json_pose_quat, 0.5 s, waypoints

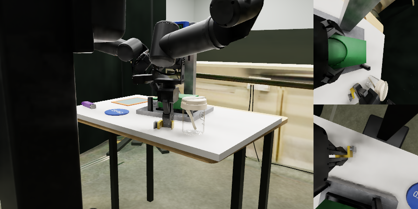R 154 -140 18, 0 1 -100, 92 39 0, 9. L 323 -38 56, 12 -69 -71, -99 -17 0, 92. Camera -553 -718 276, 73 65 -21, 67 -75 0
{"right": {"position": [0.154, -0.140, 0.018], "rotation": [0.002, -0.551, -0.835, -0.002], "gripper": 0.009}, "left": {"position": [0.323, -0.038, 0.056], "rotation": [0.245, 0.707, -0.596, 0.291], "gripper": 0.092}}

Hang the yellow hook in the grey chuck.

{"right": {"position": [0.154, -0.140, 0.035], "gripper": 0.000}, "left": {"position": [0.323, -0.037, 0.050], "rotation": [0.244, 0.705, -0.596, 0.297], "gripper": 0.078}}
